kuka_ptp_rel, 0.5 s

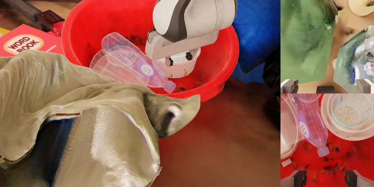R joints -31 35 0 -123 3 162 43, 484 -748 167, 6 -2 -100, -53 -85 -1, 51. L joints 1 -39 1 -158 -1 121 45, 337 454 464, 4 -2 -100, 2 -100 3, 77. Camera 153 -4 781, 38 -63 -68, -85 -53 1

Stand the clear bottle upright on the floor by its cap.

R: PTP_REL {A1 -2.52, A2 2.59, A3 2.17, A4 -0.30, A5 -2.36, A6 4.14, A7 -6.30}
R: GRIP(52.5)
L: GRIP(78.0)
